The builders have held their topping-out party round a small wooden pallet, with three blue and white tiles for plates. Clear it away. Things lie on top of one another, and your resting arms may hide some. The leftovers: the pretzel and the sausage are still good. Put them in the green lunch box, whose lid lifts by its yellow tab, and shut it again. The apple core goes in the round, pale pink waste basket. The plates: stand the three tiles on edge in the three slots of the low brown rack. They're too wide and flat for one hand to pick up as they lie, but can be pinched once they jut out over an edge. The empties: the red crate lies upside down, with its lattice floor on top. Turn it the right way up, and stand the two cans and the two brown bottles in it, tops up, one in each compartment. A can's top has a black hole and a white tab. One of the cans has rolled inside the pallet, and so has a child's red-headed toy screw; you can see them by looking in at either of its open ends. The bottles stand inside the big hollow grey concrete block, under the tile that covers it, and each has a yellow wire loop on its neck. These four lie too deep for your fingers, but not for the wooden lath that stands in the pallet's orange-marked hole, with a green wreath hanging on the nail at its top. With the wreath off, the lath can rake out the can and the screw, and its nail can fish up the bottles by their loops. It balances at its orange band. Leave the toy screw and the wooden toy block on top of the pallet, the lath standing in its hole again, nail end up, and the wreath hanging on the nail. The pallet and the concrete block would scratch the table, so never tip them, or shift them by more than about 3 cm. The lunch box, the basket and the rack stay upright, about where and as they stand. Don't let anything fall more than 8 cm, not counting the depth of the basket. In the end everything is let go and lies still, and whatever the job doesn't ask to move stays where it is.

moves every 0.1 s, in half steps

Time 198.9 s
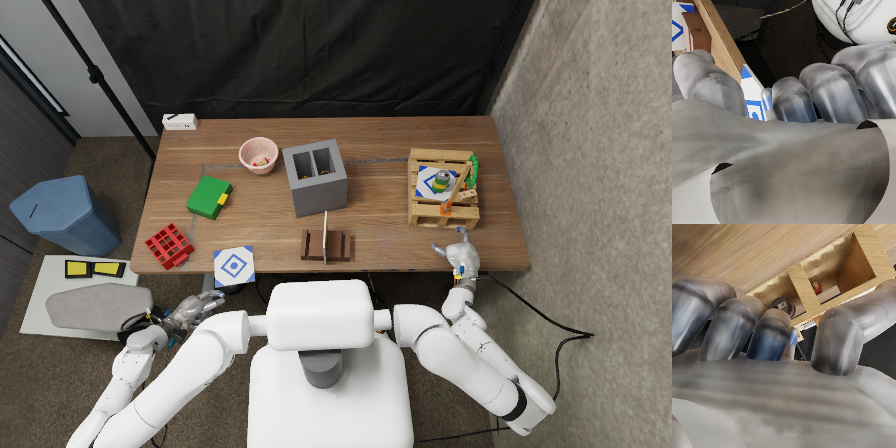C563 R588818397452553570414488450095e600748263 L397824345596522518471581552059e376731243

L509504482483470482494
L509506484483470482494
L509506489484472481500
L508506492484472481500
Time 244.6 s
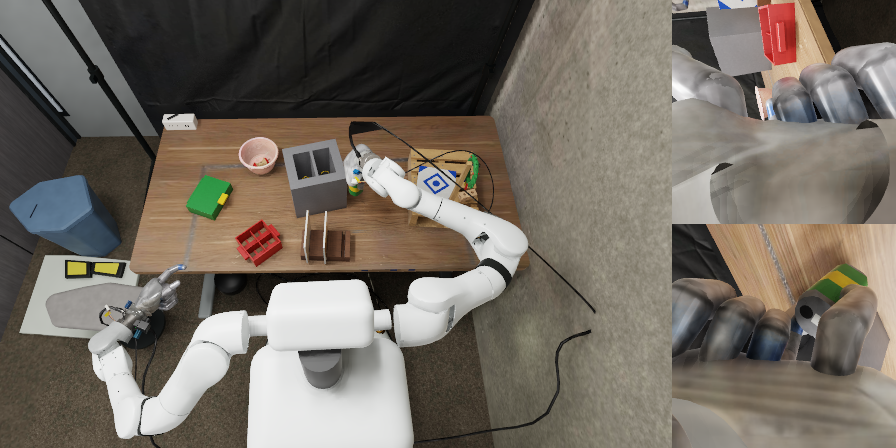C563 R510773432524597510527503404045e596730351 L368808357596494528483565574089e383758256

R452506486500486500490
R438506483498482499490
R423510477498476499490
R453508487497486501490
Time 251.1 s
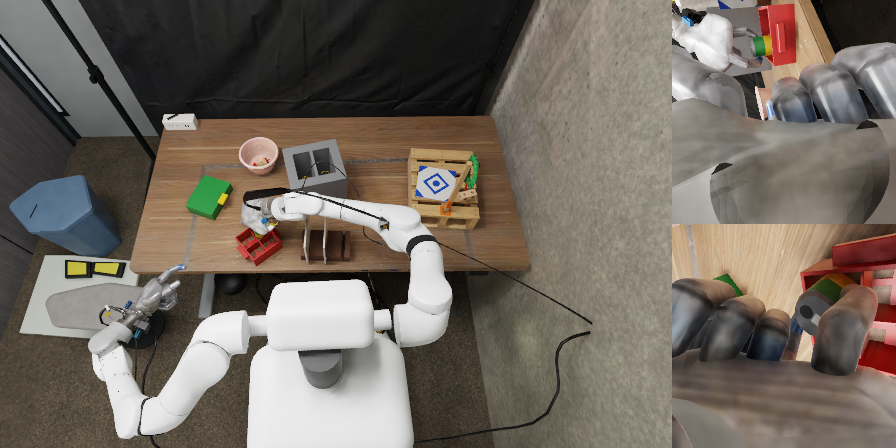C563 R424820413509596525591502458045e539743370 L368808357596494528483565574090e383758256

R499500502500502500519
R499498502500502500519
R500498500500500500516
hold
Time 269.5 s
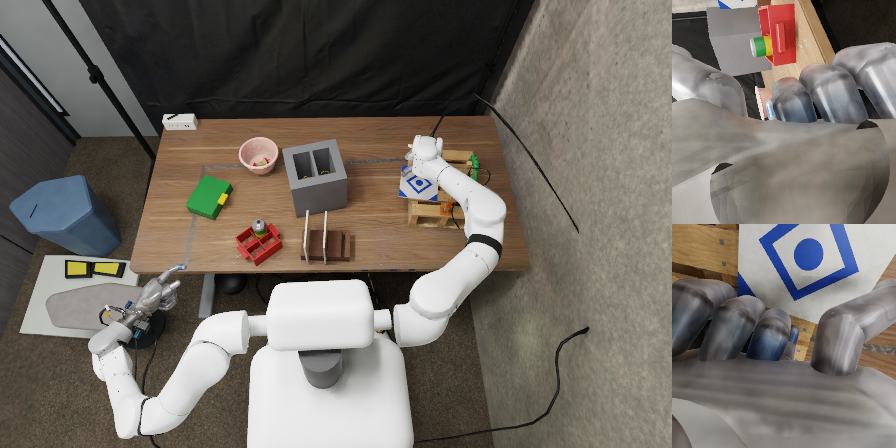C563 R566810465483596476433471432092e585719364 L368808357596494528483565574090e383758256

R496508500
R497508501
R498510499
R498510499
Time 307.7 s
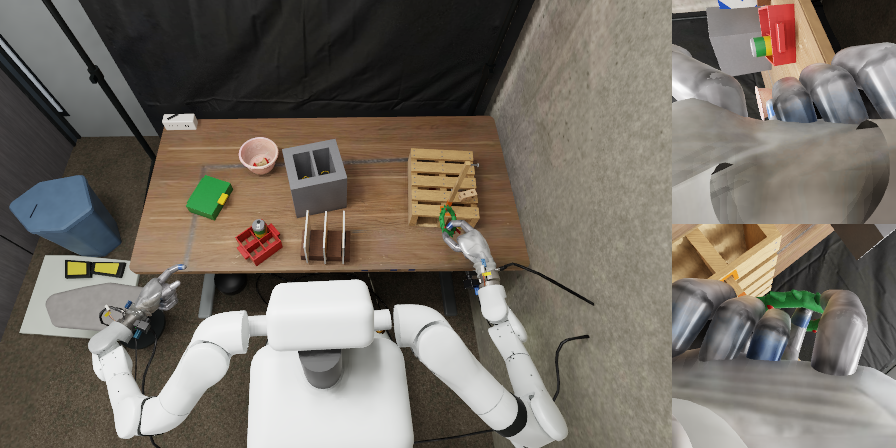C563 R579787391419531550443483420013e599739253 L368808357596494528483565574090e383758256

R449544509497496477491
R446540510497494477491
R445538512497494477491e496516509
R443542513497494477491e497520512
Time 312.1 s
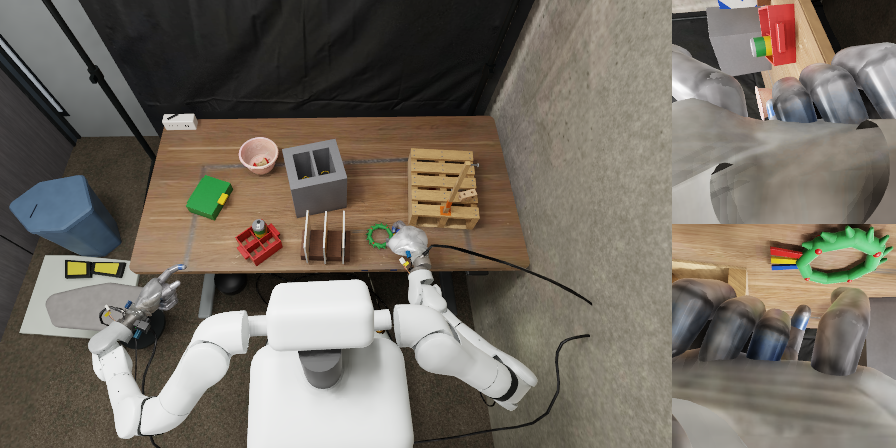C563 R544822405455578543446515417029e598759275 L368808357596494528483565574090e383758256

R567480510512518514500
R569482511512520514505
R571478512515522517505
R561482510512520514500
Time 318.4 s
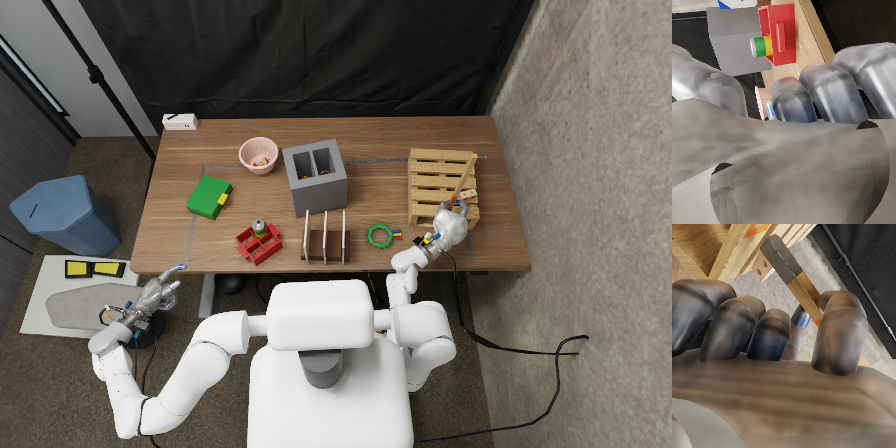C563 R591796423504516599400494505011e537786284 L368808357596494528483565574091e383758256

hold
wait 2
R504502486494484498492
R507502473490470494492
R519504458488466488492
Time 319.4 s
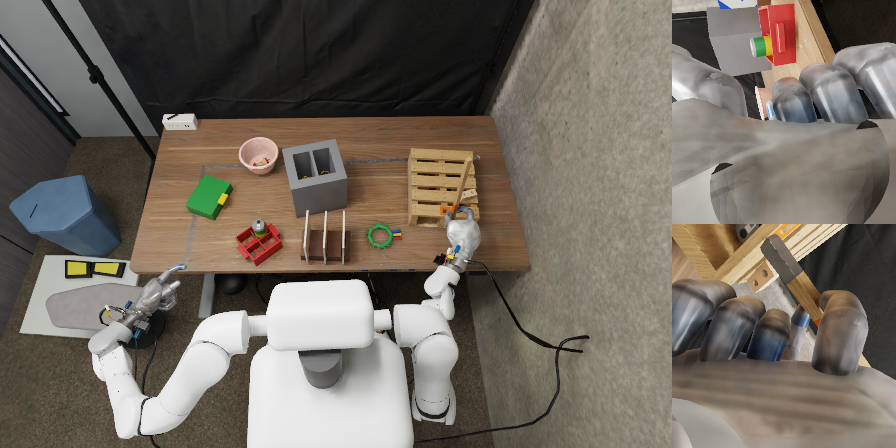C563 R592797414467530590406498466011e557779264 L368808357596494528483565574091e383758256

R509502456482472501493
R503500456481476505493
R501500455480478507493
R497502455478480511493
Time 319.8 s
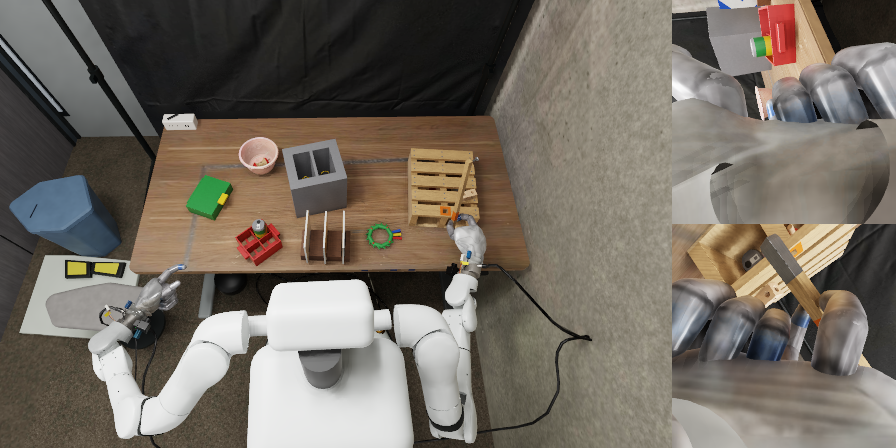C563 R591799405450538577414486451011e566771255 L368808357596494528483565574091e383758256

R495502455476482512493
R493500454475484513493
R490498455474486515493
R489500454473488517493
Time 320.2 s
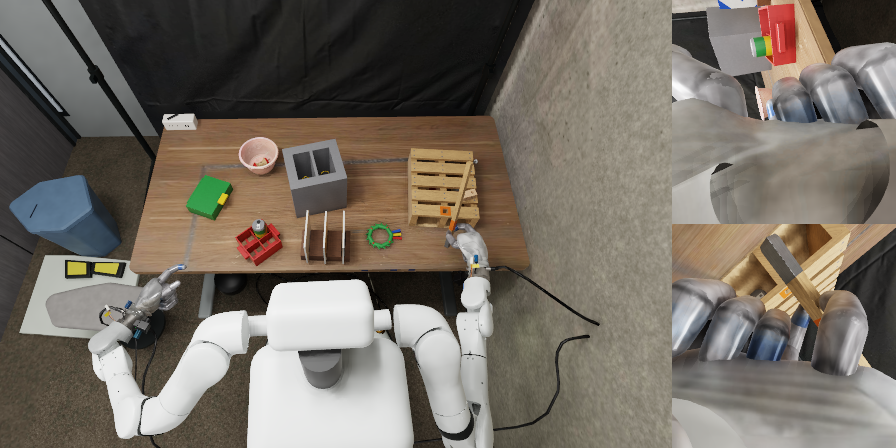C563 R588800398438544565422469446011e571765249 L368808357596494528483565574091e383758256

R486500455473488519493
R486500455473488519493
R486500455470490520493
R486500455470490520493
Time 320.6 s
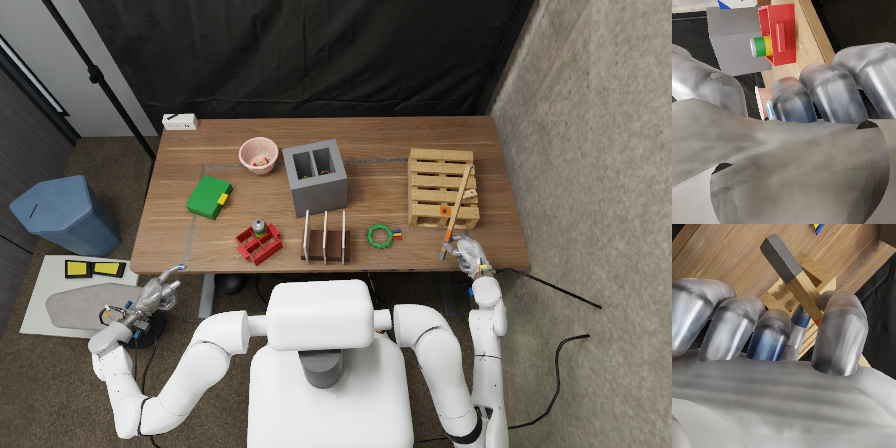C563 R583801387424544548435443450011e577759247 L368808357596494528483565574091e383758256

R486500455470490520493
R486500455470490520493
R485502457470490520493
R485502457470490520493
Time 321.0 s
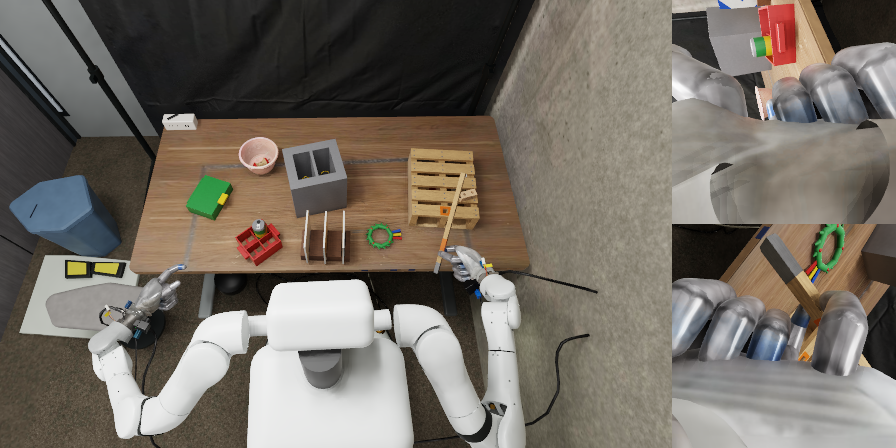C563 R577802378414539532450423460011e584754249 L368808357596494528483565574091e383758256

R487504458470490520493
R487506458470492520493
R487506458470492520493
R485506457467492521493
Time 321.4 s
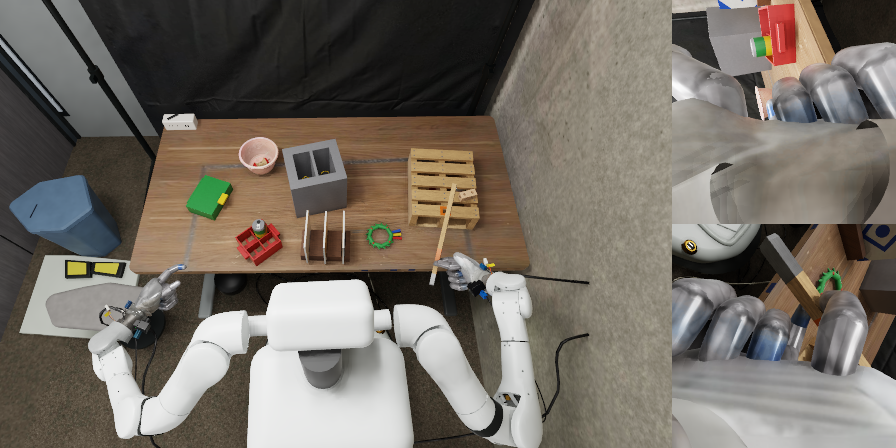C563 R573804369406531518466410475011e592750253 L368808357596494528483565574091e383758256

R486508460467492521493
R484508461468494519493
R485510459468494519493
R482512460466494520493
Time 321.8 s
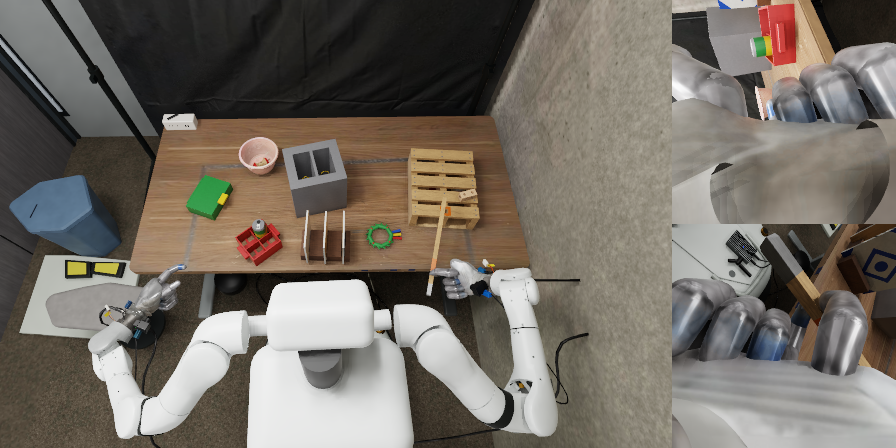C563 R569805360402519507480402495011e599746260 L368808357596494528483565574091e383758256

R482516460464496520493
R488510476478498511493
R489510480481498509493
R485510479476498510493
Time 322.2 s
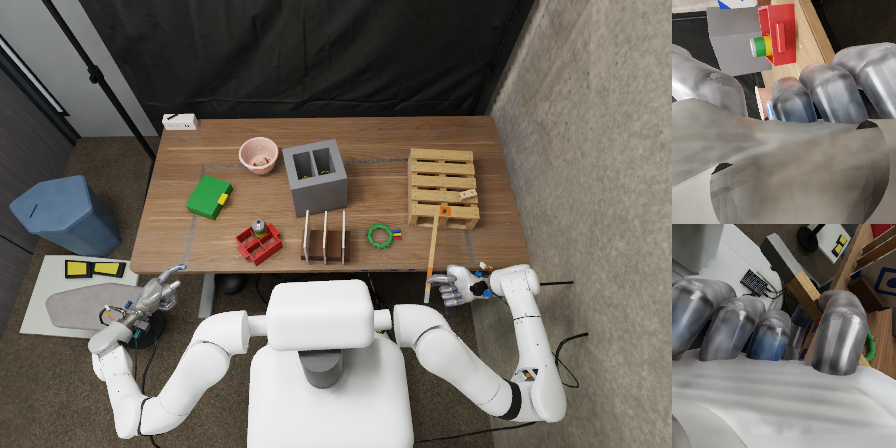C563 R566808355401512503489401512011e604743265 L368808357596494528483565574091e383758256

R487510479476498510493e525472534
R492506488487500505493e519472521
R499510487488500502493
R497506486487500505493
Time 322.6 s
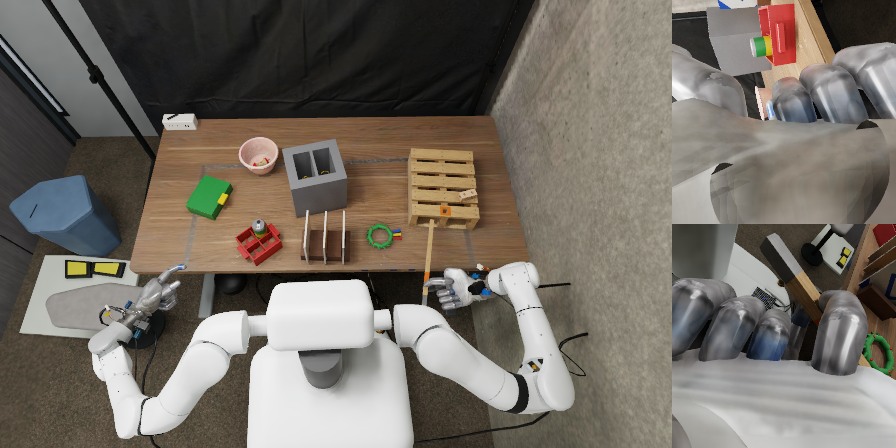C563 R564809352400508501493403522011e607739270 L368808357596494528483565574091e383758256

R494504489487498505493
R494506489487500505493
R491504490487500505493e514476523
R492506488487500505493e516470524
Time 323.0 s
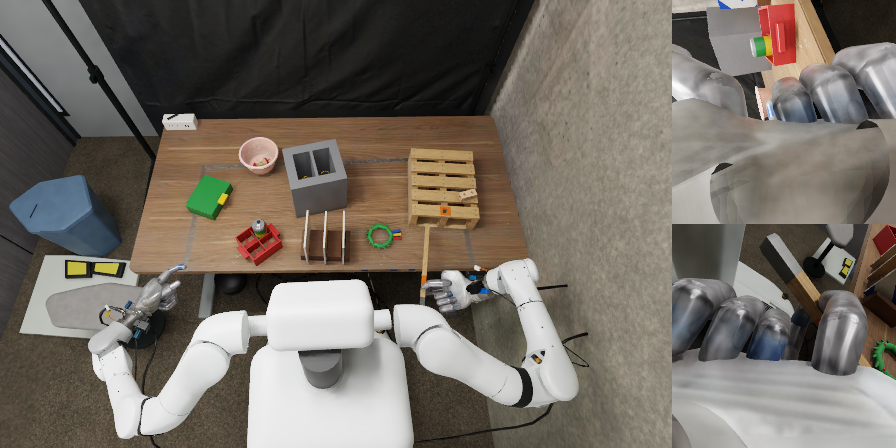C563 R562810350400504500497405530011e609737274 L368808357596494528483565574091e383758256

R502508490491498501493
R502504494
hold
hold
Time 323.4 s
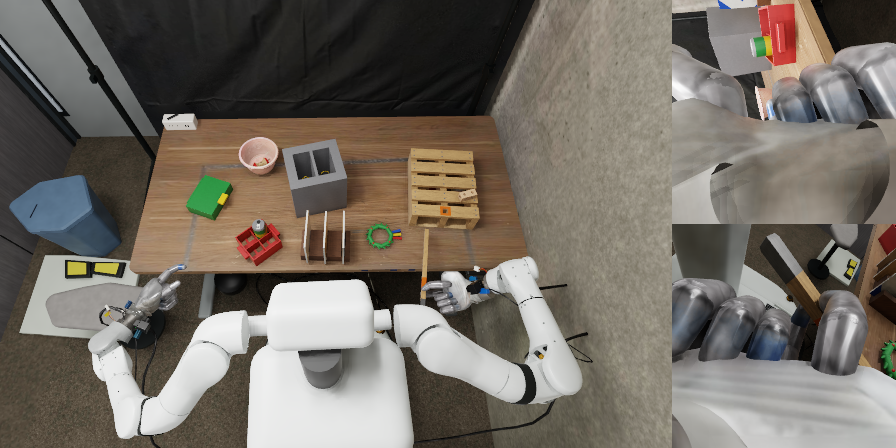C563 R562811349400504499496406533011e611735277 L368808357596494528483565574091e383758256

hold
R507510525504496502493
R518522551510490502493
R524530566513488501493
R524530566510490502493
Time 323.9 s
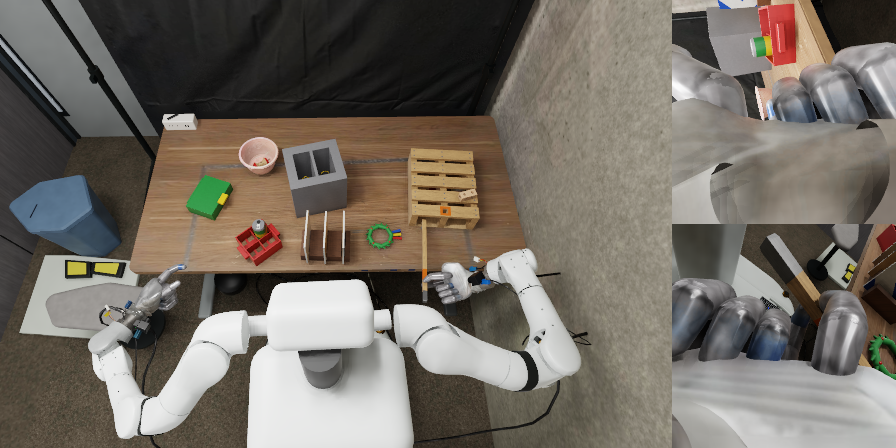C563 R565814359400503493496404526011e612734286 L368808357596494528483565574091e383758256

R521522565505492498493
R522512563502492496493
R516502565500492496493
R518502566500494496493e494508571
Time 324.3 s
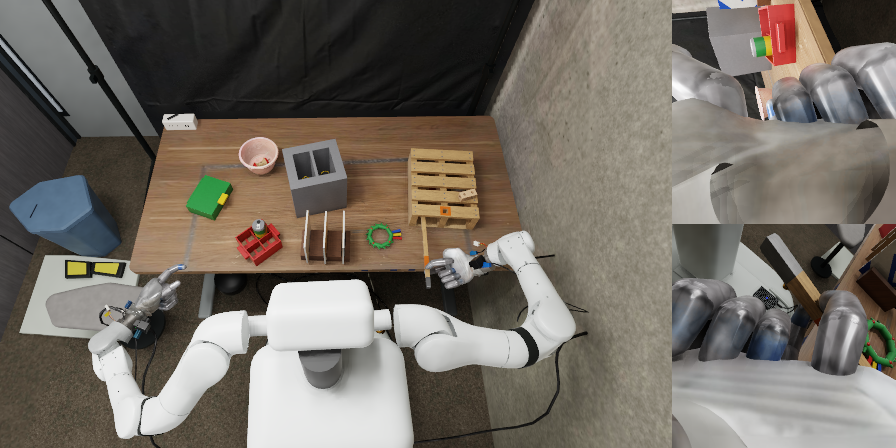C563 R569817371401505487492403525011e612733301 L368808357596494528483565574091e383758256

R513508564503496493493e490524554
R503512566506500492493
R500516567508498490493
R503520566509498489493
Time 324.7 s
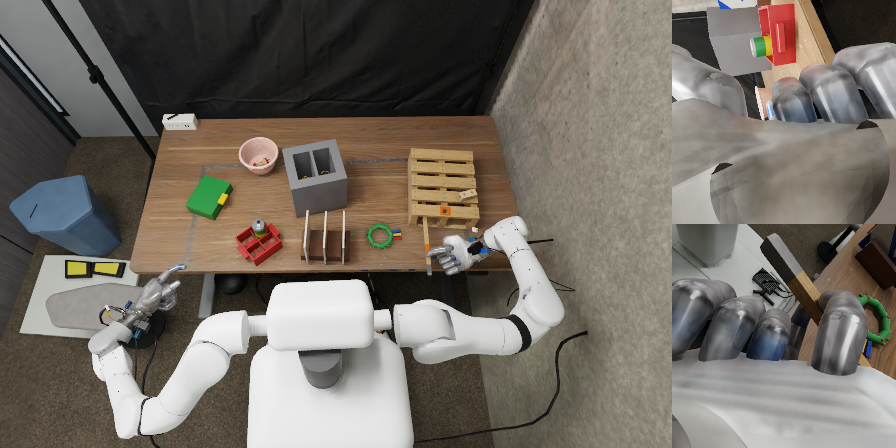C563 R571819382402512486485403522011e611736310 L368808357596494528483565574091e383758256

R500518567506500490493
R498514568506500490493
R497508575506498490493
R498506577505498489493
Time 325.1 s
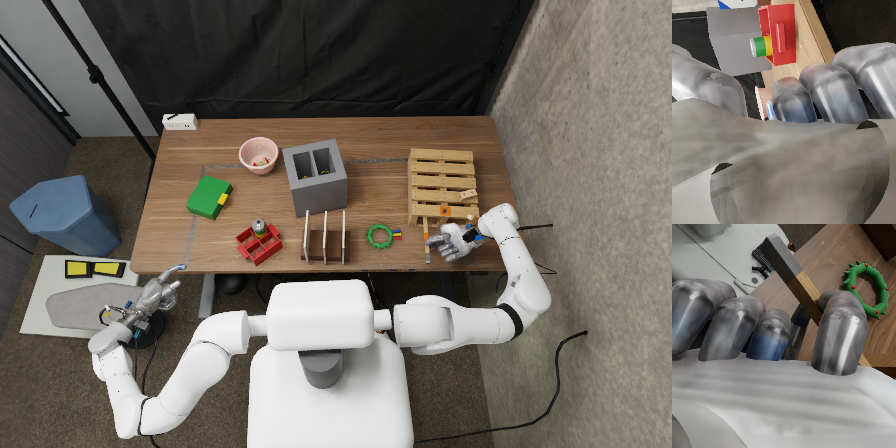C563 R572823397404522485475405517011e607741320 L368808357596494528483565574091e383758256

R504502569504500491493
R509500556503500493493
R525500530499500497493
R532498511
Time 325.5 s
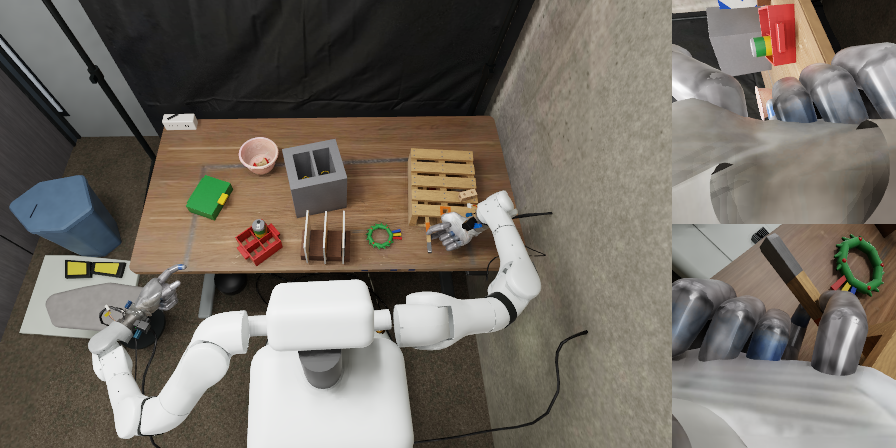C563 R575824405405526485472405516011e604742328 L368808357596494528483565574091e383758256

R530498495496500498493
R524498488
R512494481
R504496474497500501493
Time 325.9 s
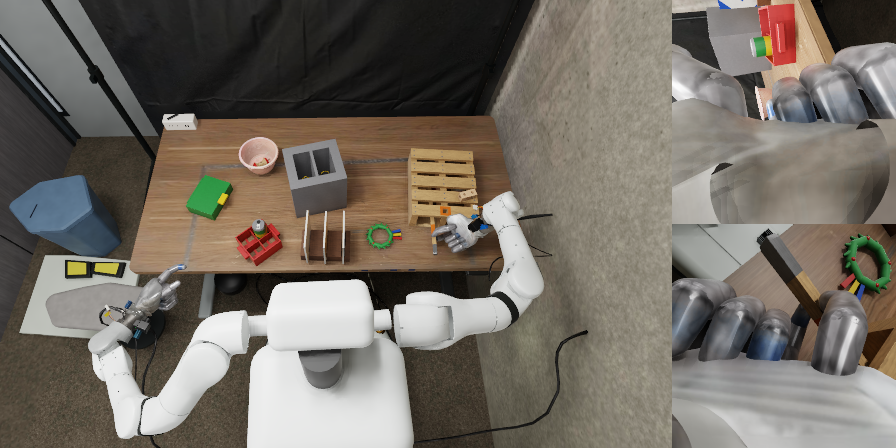C563 R579823402405526484471406518011e605740327 L368808357596494528483565574091e383758256

R500494470e515478478
R498492469497502501493e516476476
R503494460497502503493
R498492454495502507493
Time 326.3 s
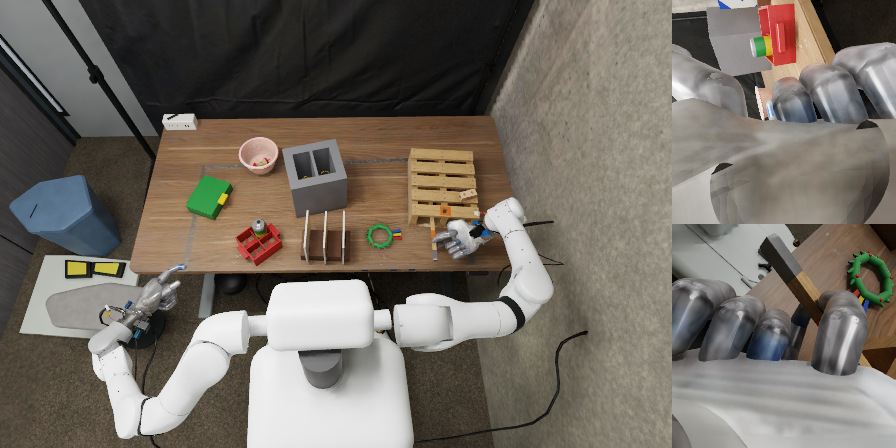C563 R578821395404523485475405520011e608736322 L368808357596494528483565574091e383758256

R500490452495502507493
R500488452496502509493
R501490451496502509493
R502492449496504509493
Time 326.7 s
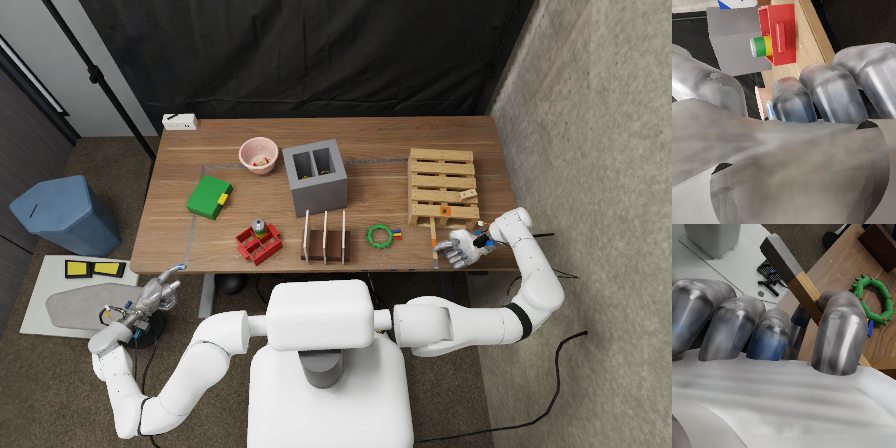C563 R577819386402515487482404524011e611732316 L368808357596494528483565574091e383758256

R500494448496504509493e508496456
R502496447497502507493e505508452
R494492452499504513493
R495490455500504511493
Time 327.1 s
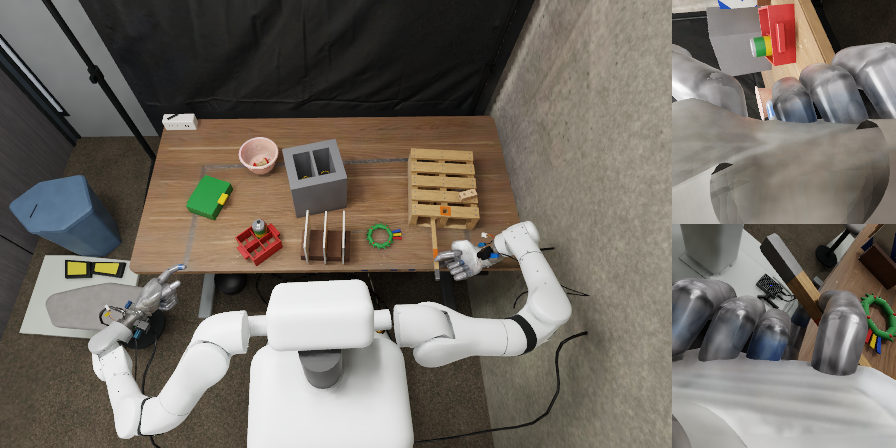C563 R577818376401508489489404526011e612732307 L368808357596494528483565574091e383758256

R493494449500504506493
R491498449499506502493e502520434
R488496452e499528430
R483492456501506503493
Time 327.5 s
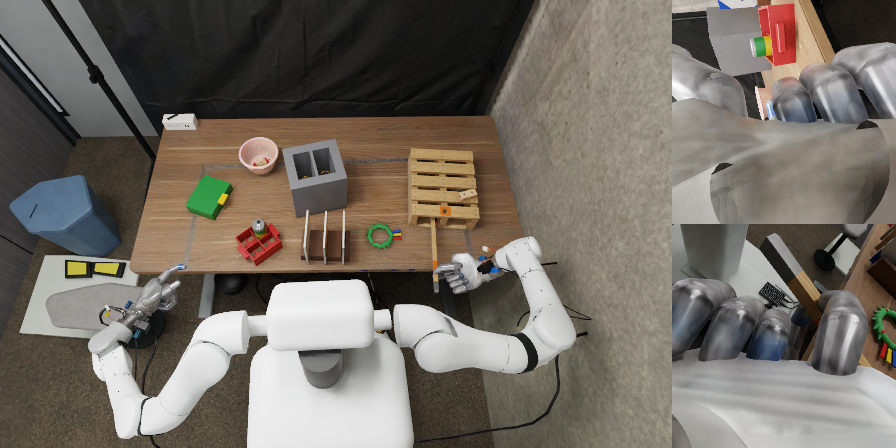C563 R575818366401507492491404527011e612734295 L368808357596494528483565574091e383758256

R486486460498504504493
R494486456495504502493
R497484460493504501493
R497484460493506501493
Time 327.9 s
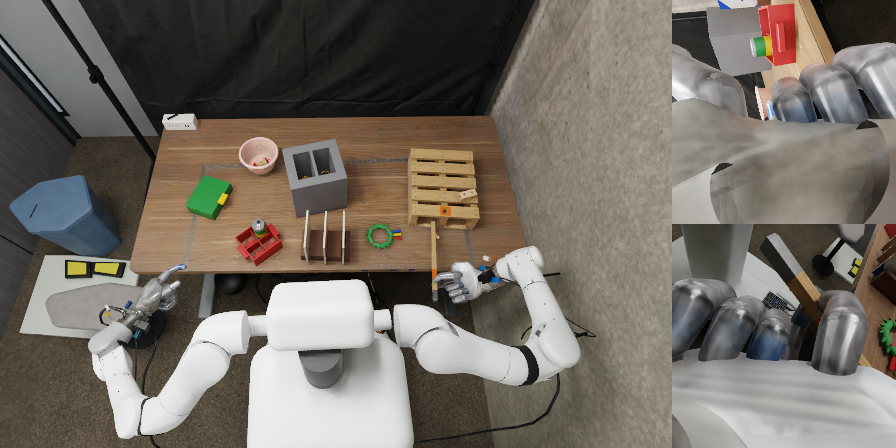C563 R573816357400505495494405531011e612734287 L368808357596494528483565574091e383758256

R496486462496506500493
R496488462496506500493
R496490464496506500493e500480463
R496492464497506501493e500478463
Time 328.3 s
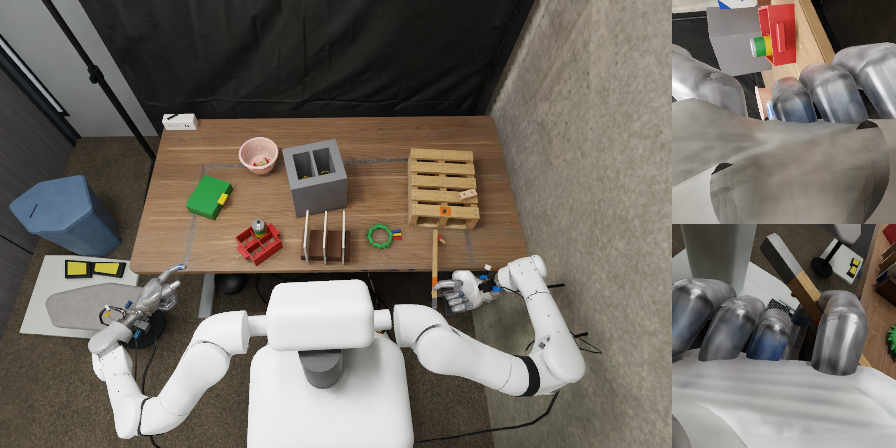C563 R572814350400504499496406534011e612732280 L368808357596494528483565574091e383758256

R500478474
R502462490
R501452503
R501452503
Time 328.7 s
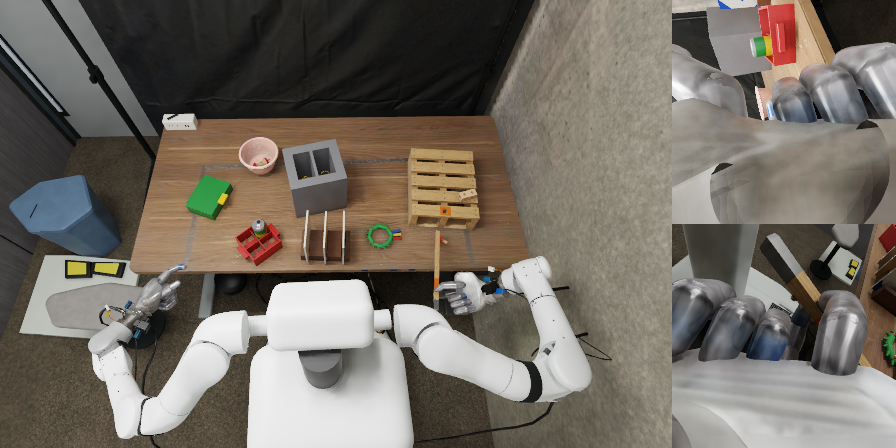C563 R572807347400503500497406535011e612729276 L368808357596494528483565574091e383758256

R501472503e505474498
R501490503e504480502
R504500500
R504500500
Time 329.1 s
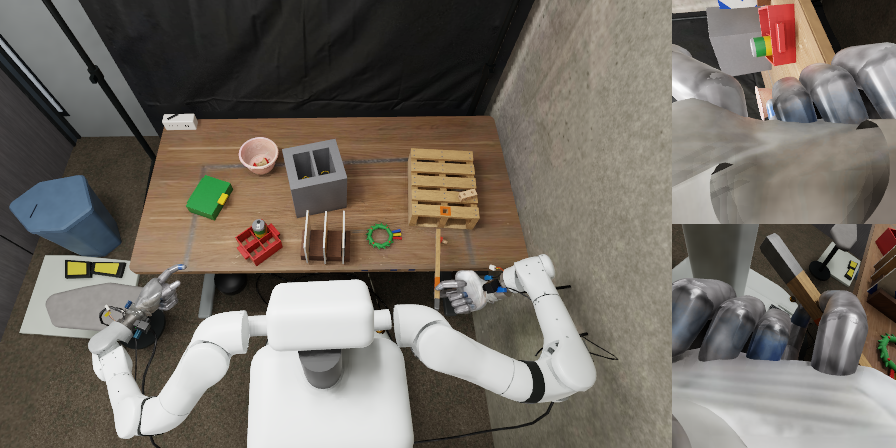C563 R572805347400503500497406535011e613726276 L368808357596494528483565574091e383758256

hold
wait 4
R524516505504500491493
R547532511508498482493
R559538514508498480493
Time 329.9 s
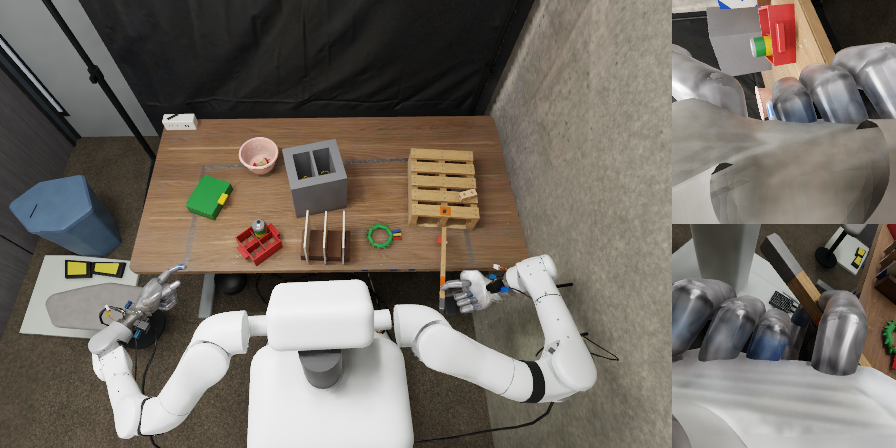C563 R578808349401512499488406531011e613726276 L368808357596494528483565574091e383758256

R559538516508498480493
R550540525511496485493
R542540535512492492493
R538540544512488496493
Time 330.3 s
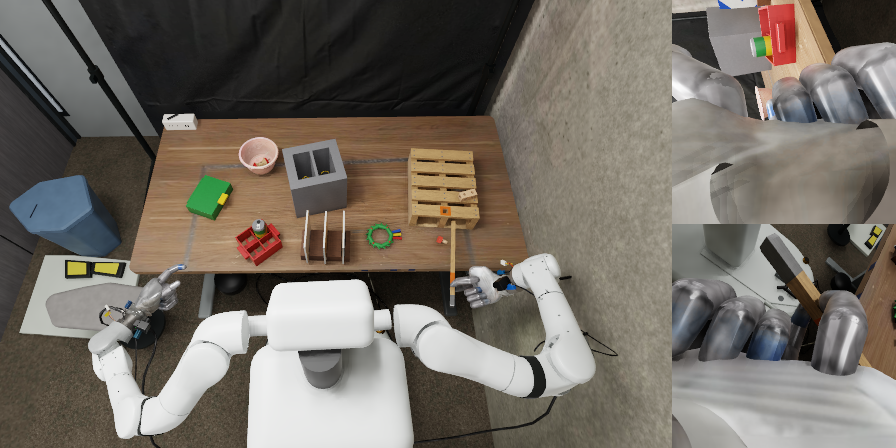C563 R588816355402521496479405522011e613726281 L368808357596494528483565574091e383758256

R537542548512488496493
R526534552510490498493
R518526555507492499493
R510520558506494500493
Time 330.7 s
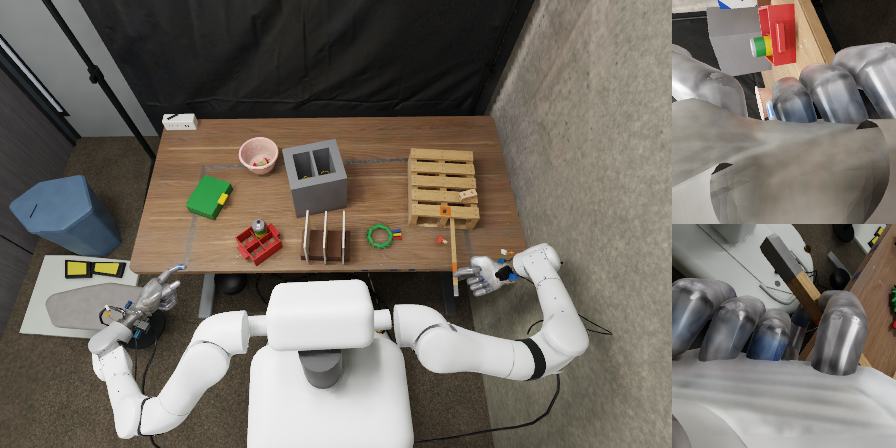C563 R592821367403522490477404513011e614727293 L368808357596494528483565574091e383758256

R510518558505494498493e494524556
R510518558503496497493e492532551
R501512565504498500493
R503508566503498493493
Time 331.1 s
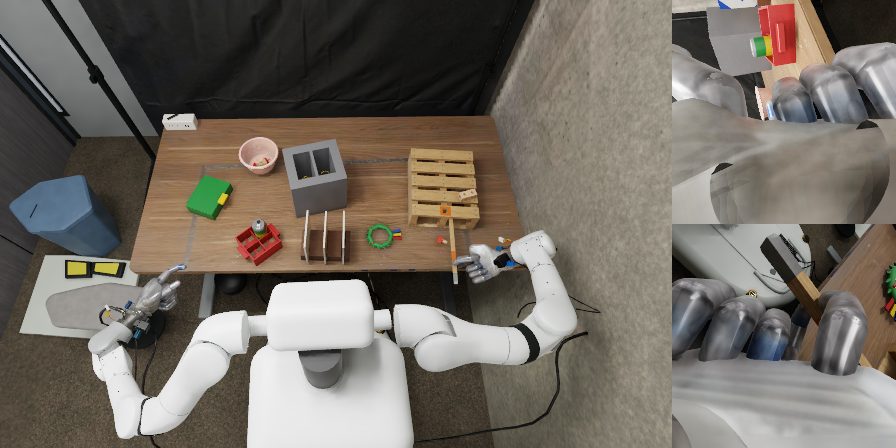C563 R594824378404525488474404510011e613731303 L368808357596494528483565574091e383758256

R503506566500498489493
R501502565500500489493e489536543
R501502565503500488493e485544541
R488496575503500493493
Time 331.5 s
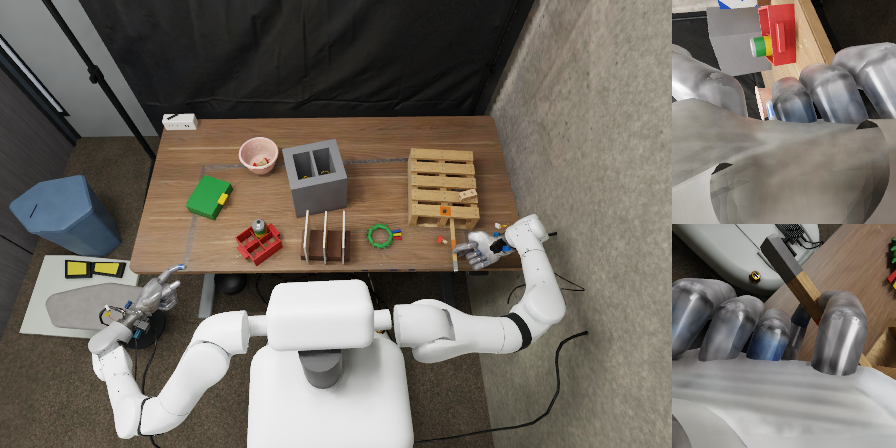C563 R596825390407534488465407510011e610736312 L368808357596494528483565574091e383758256

R494494573502498490493
R496496572502500490493
R495500569500500489493
R500498558499500491493
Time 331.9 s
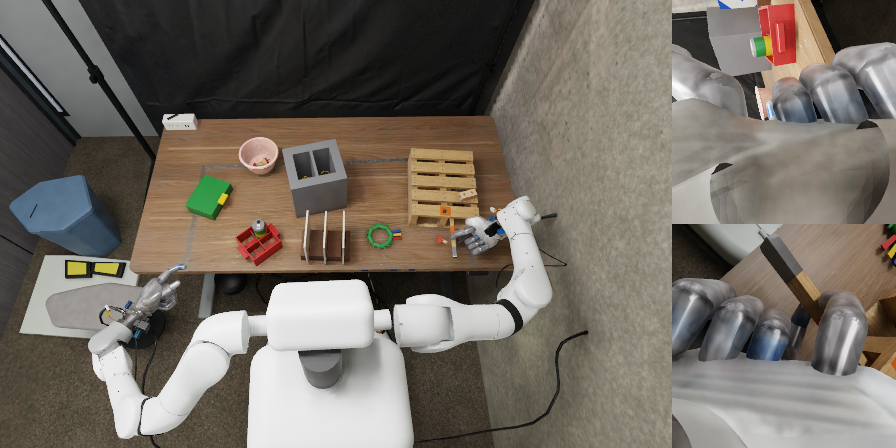C563 R597825403410541487457410510011e607739323 L368808357596494528483565574091e383758256

R503496551500500496493
R517498527
R524500510
R528502496498500499493
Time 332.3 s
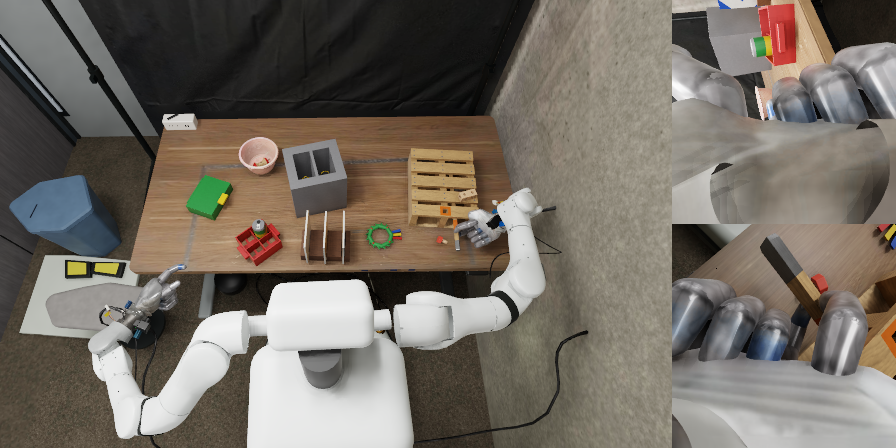C563 R600824408410543487456411510011e605740329 L368808357596494528483565574091e383758256

R523502492
R511500485
R505500478
R500500474498500499493e515482480
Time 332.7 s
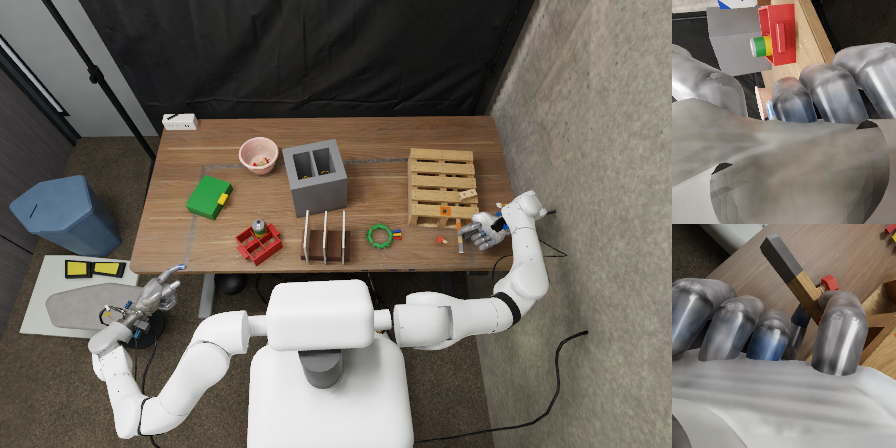C563 R603824405410542487456411510011e606738327 L368808357596494528483565574091e383758256

R498500473e514480478
R498502462
R493504454496502498493
R492502447
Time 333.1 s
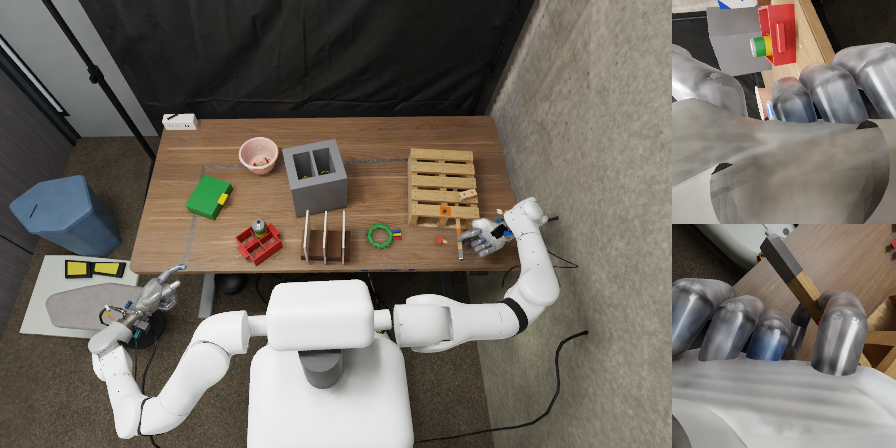C563 R601824398410542488457411512011e610733320 L368808357596494528483565574091e383758256

R492500445
R492502440498502499493
R492502440e508494443
R495502439496502498493e506516440
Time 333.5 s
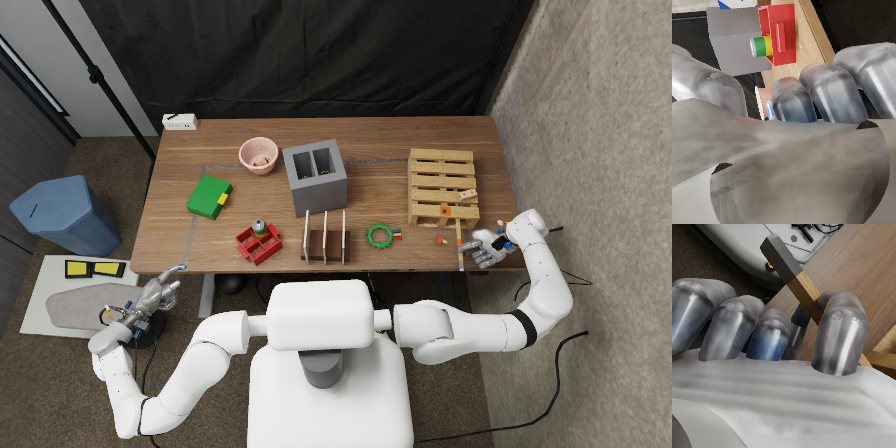C563 R600824387410543488456411514011e612729310 L368808357596494528483565574091e383758256

R484494446498506506493
R486488449499504508493
R487490447498506510493
R488492445498506510493e498528441
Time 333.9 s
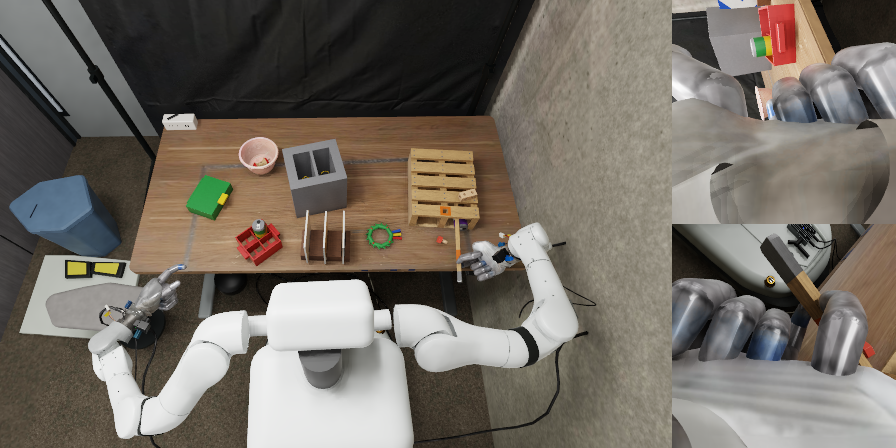C563 R598822376408538491461409517011e613731299 L368808357596494528483565574091e383758256

R489490448498506510493e496528442
R482488454500508511493
R483490456500508506493
R482496456498506504493
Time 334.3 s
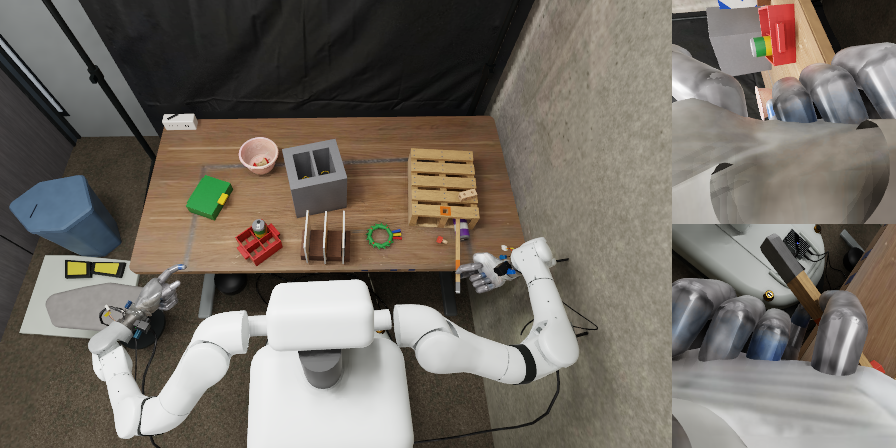C563 R595821367406532495467408519011e612735288 L368808357596494528483565574091e383758256

R480496459499506502493
R483494463497506501493
R484490465496506500493
R487486469493506501493
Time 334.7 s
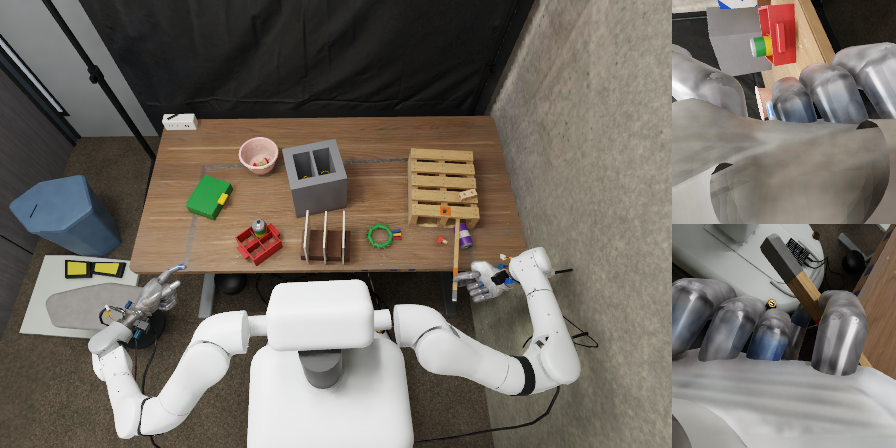C563 R591819359405531498469408523011e611735281 L368808357596494528483565574091e383758256

R488484471491506501493
R487484473493504501493e505476487
R487484475493504501493e505476487
R494490474494504500493
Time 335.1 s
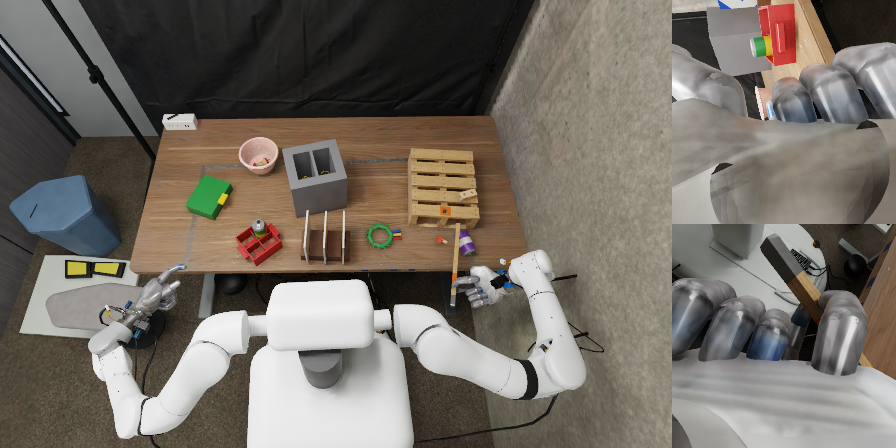C563 R589816354405530500471409529011e612732278 L368808357596494528483565574091e383758256

R491492479496504500493
R489492478495504502493
R489492478495504502493
R492480488
